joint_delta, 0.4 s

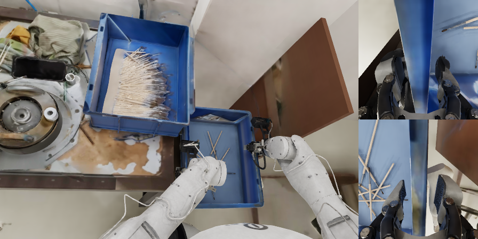R joints -63 -55 57 -64 -43 8 52, 444 -347 -114, 30 5 -95, 1 -100 -4, 47. L joints 66 -106 -44 -53 74 42 -61, 315 -53 -118, 14 1 -99, -4 -100 -2, 46. Camera 132 208 850, 39 -22 -89, -1 -97 24

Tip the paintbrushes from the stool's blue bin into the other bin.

R500500500501501503500453 L499500501501500501500454
